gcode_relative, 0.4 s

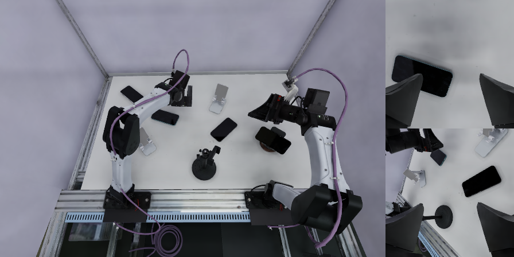R 286 -239 244, 62 69 -38, 35 -68 -65, 89. L 460 98 99, 63 3 -78, -3 -100 -6, 90. Camera -127 5 847, 50 2 -87, 0 -100 -2

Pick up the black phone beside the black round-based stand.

T1 G91 G1 X9.5 Y-9.7 Z-5.3 A1.6 B0.4 C-2.1 S89.7
T2 G91 G1 X-17.6 Y-44.5 Z-5.3 A0.2 B0.9 C-7.6 S90.1
